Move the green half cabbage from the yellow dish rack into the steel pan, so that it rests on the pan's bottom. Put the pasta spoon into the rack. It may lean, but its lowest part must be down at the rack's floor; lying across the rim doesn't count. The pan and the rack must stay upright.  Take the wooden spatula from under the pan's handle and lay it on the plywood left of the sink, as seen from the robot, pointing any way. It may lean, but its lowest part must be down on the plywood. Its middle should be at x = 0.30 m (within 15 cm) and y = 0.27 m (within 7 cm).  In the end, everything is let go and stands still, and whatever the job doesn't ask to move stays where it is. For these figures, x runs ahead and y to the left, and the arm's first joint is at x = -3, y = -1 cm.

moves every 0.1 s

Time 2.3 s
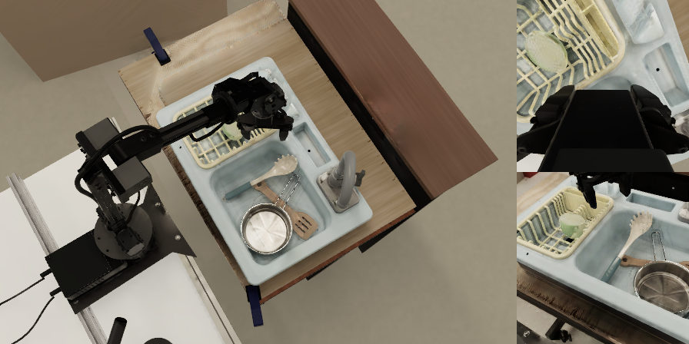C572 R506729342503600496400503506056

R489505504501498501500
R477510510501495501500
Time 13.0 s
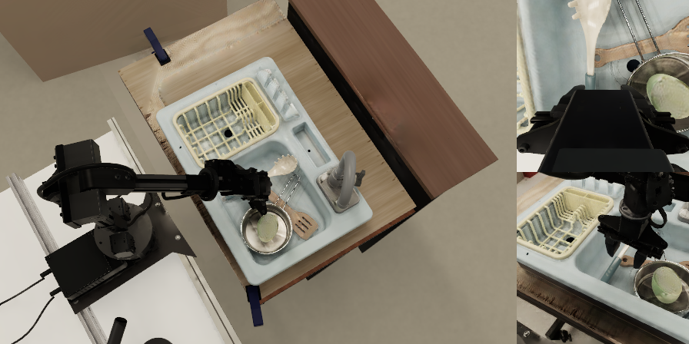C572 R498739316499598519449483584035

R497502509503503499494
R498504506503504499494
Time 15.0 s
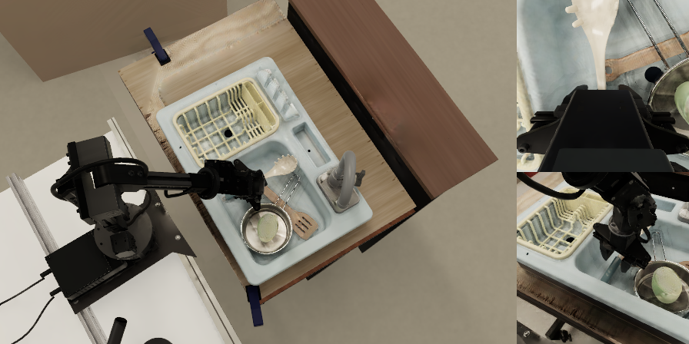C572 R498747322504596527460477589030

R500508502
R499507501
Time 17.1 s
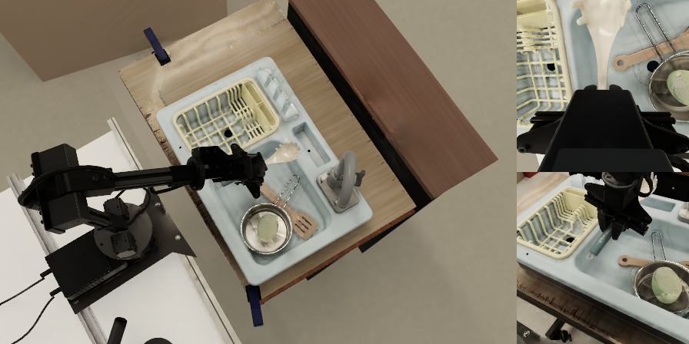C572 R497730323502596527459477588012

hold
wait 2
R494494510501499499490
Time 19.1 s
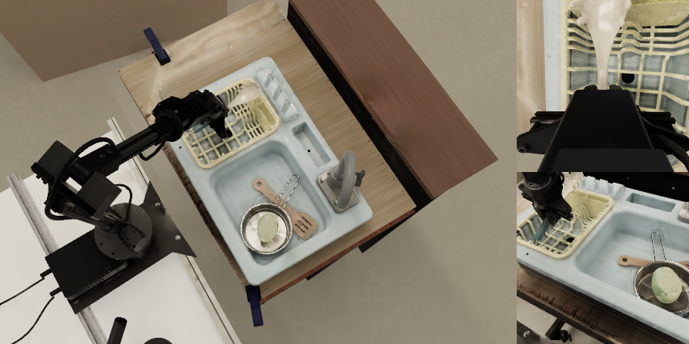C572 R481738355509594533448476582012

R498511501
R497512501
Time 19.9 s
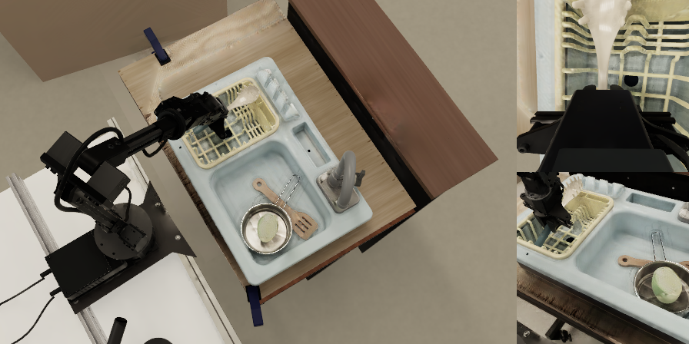C572 R481742356509594533448477582019

R499505499500500501512
R499505498
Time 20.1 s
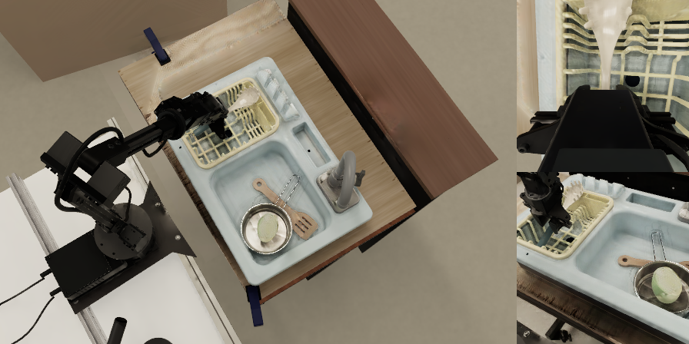C572 R481743356509594533448476582026

R499505498
R499503499
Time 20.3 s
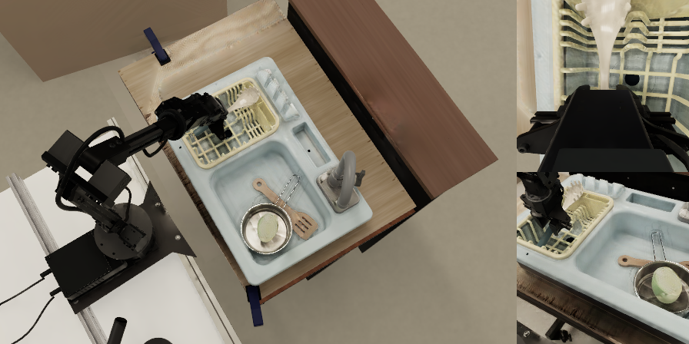C572 R480743356509594533449476582026

hold
hold
hold
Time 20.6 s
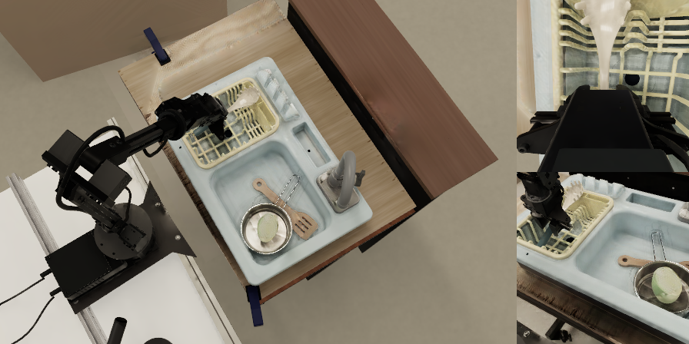C572 R480744356508594533449476582026

hold
hold
R504488497500502500500
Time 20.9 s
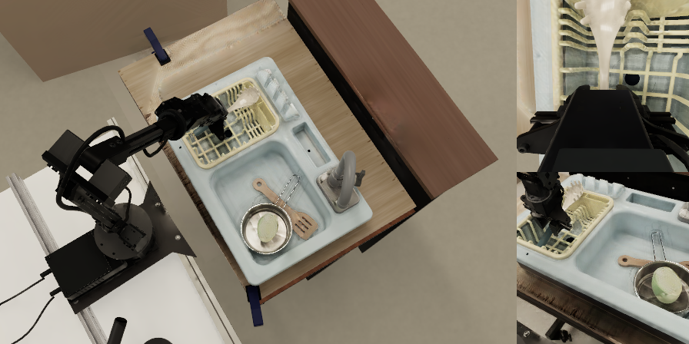C572 R480744356508594532449476582026

R507476494499504501500
R508477493498510502500
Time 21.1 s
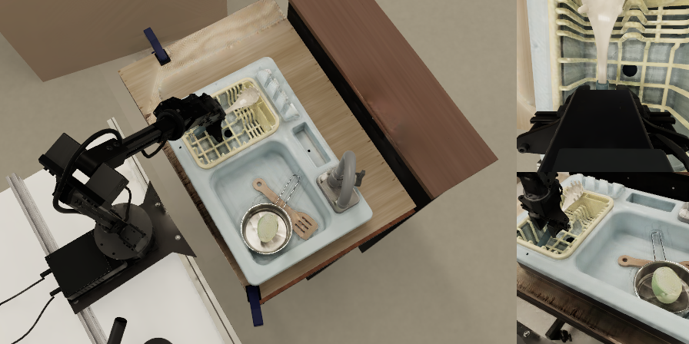C572 R479741354506596529451477584026

R509478495499517501500
R510483491498518502500
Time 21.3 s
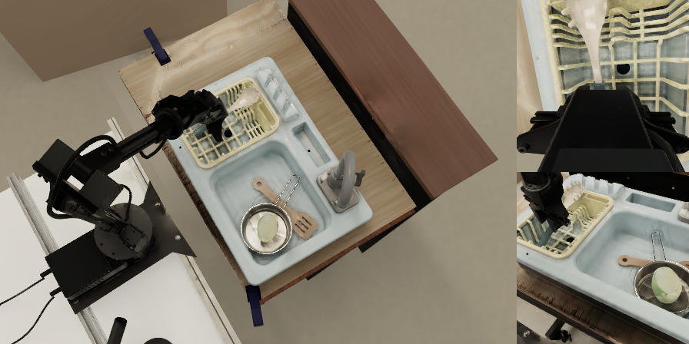C572 R480738353507596526462478590026

R512485488498517502500
R517486483498518502505
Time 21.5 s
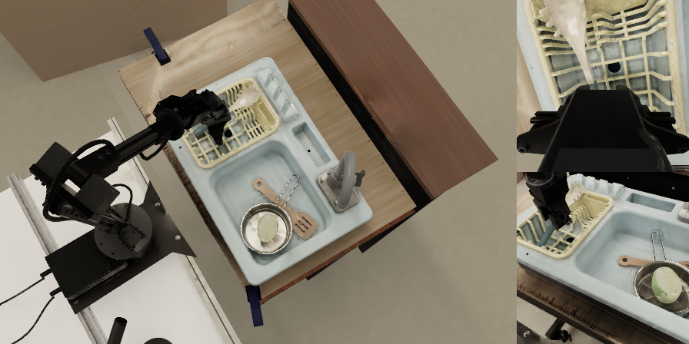C572 R482737351507597524471479593026

R519486480498518502505
R522487475498519502500
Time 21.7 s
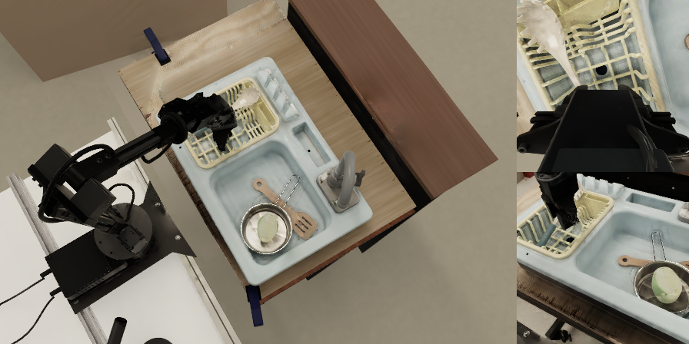C572 R485735346507598521486481597030

R524489472498519502500
R524494472498520502500
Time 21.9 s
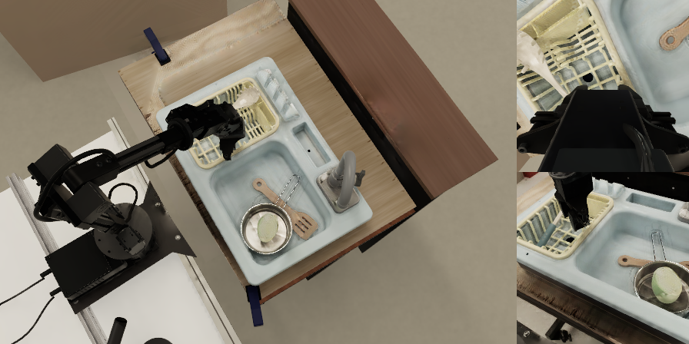C572 R490733341508598518498482598030

R521499474497520502500
R519501475497520503500
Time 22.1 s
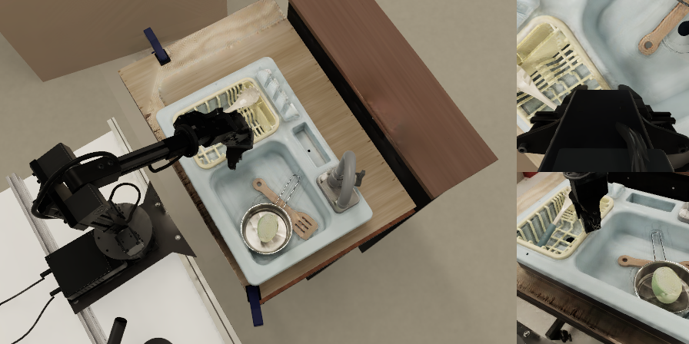C572 R493733336509598516512483598030

R517502477497519503500
R516504479496519503505
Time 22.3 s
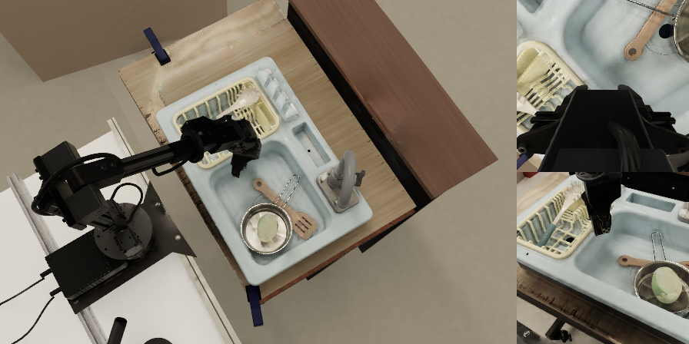C572 R496733332509599513525485596031

R514506481496519504505
R514509484497519504505
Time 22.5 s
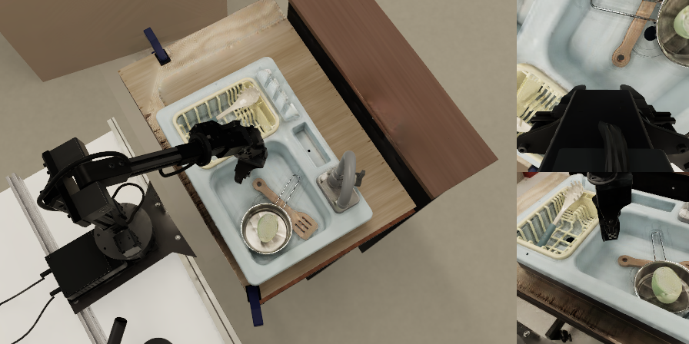C572 R499735329507599510537488592034

R514511485496519504500
R512514487496518504500
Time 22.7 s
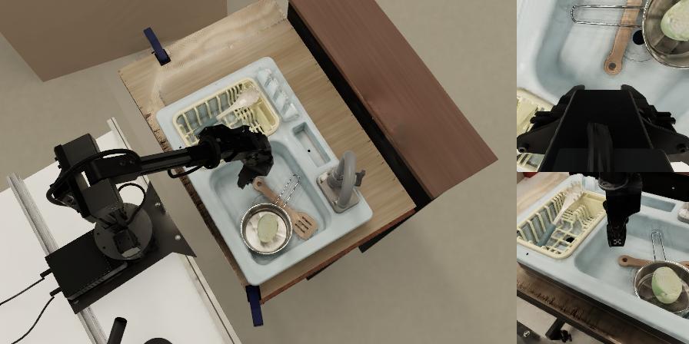C572 R501738326505600507549491586036

R510514490497516503500
R507510492498511502500
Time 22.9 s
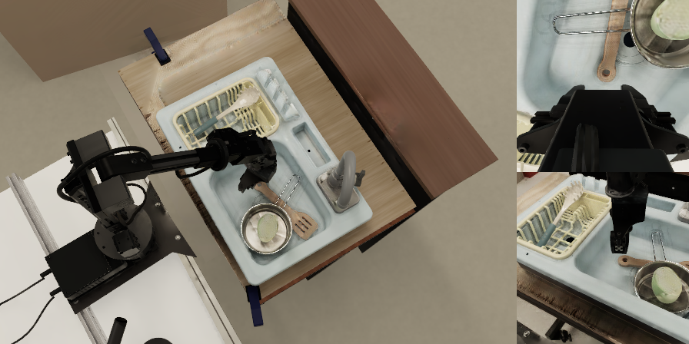C572 R501741325502600505558495582036

R505508494498508501500
R504507495498507500500
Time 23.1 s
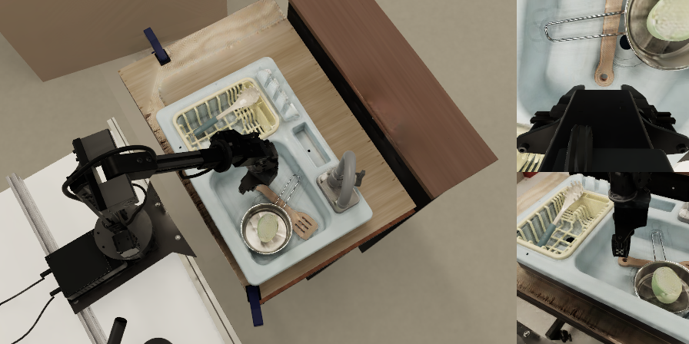C572 R502742324501600504562497579036

R504507496499505500500
R503507496499505500500
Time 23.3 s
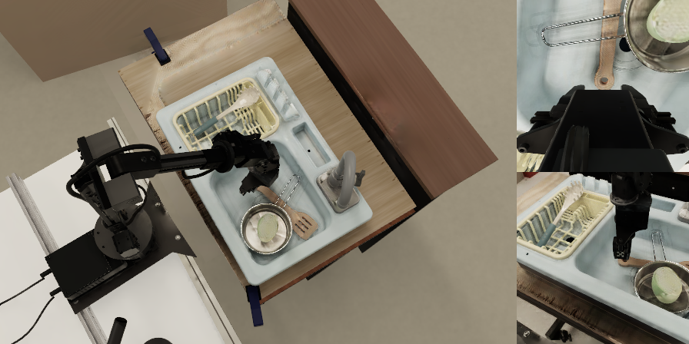C572 R502744324501600503564497577036

R502507496499506501500
R502506496499505501500
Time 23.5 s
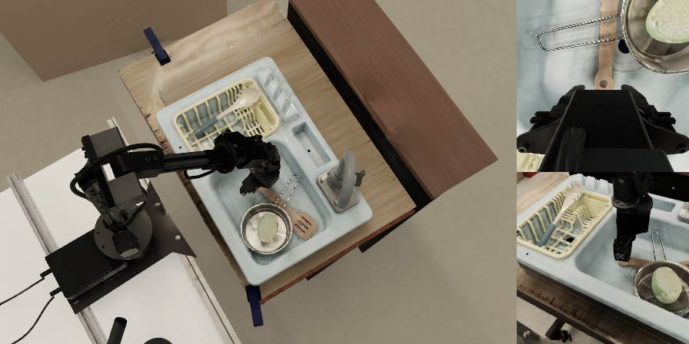C572 R503745323500600503566498575036

R502506496499505500500
R502503497499504500500
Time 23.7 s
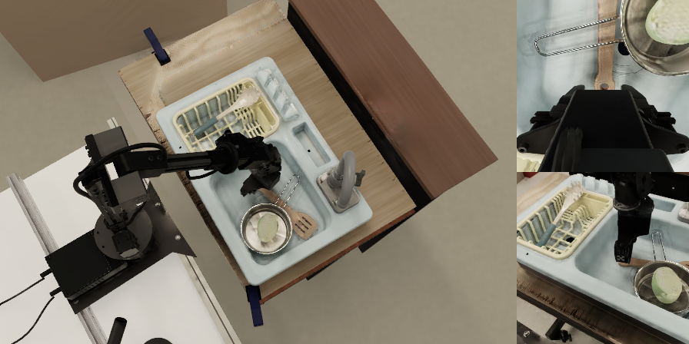C572 R503746323501600503568498573036

R502501498
R501500498
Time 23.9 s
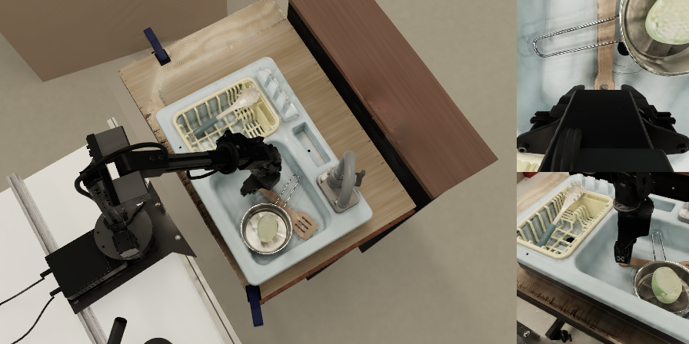C572 R503746323500600503568498573036

R502499497
R502499498
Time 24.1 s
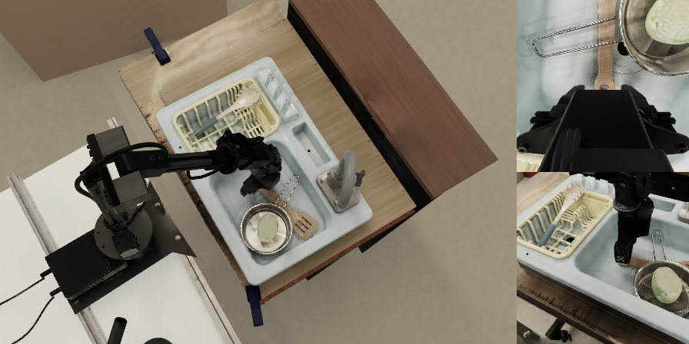C572 R503746323500600502569498573036

R502499498
R501499498
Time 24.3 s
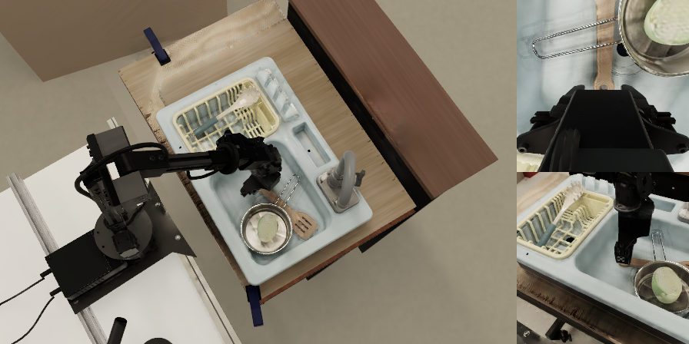C572 R503746323501600502569498572036

hold
hold
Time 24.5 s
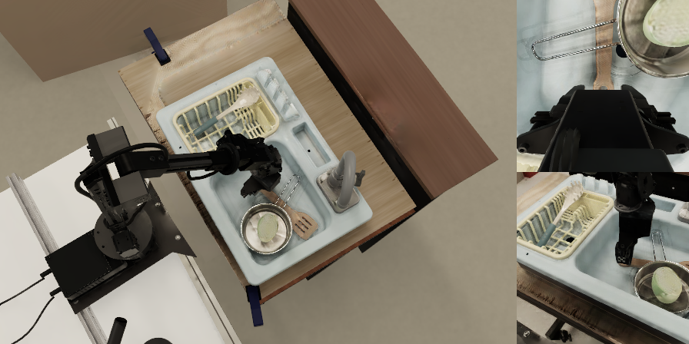C572 R503746323501600502569498572036

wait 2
R498505503500500500506
R496509504500500500506
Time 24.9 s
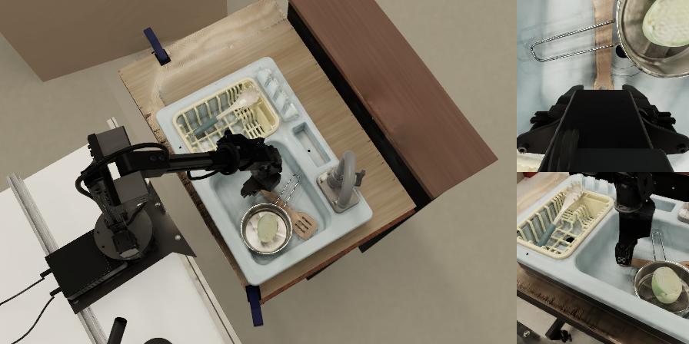C572 R503747323501600502570498572038

R497509505
R496507504
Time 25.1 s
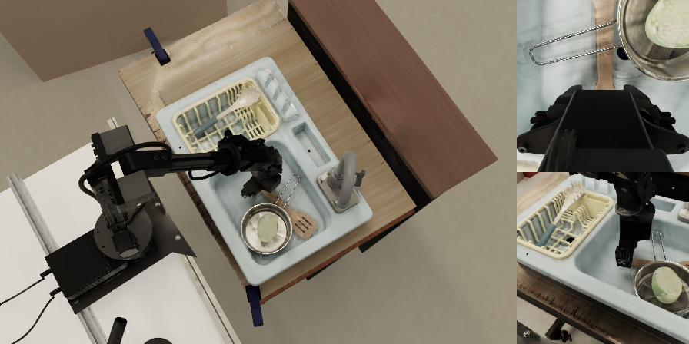C572 R504748323501600502571497571041

R497507503
R498508502
